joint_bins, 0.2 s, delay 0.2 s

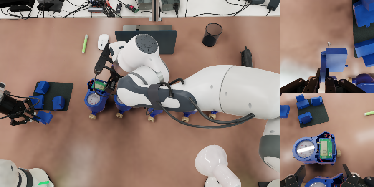R joints 58 41 0 -82 18 151 -31, 425 201 189, 12 49 -86, 97 -26 -1, 74. L joints 11 -6 12 -160 -32 124 -26, 274 540 94, -17 -57 -81, 96 -28 0, 11. Camera 10 8 957, 42 7 -90, 5 -100 -5

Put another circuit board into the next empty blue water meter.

100 119 157 108 176 149 117 219 110 153 127 152 100 105 155 1
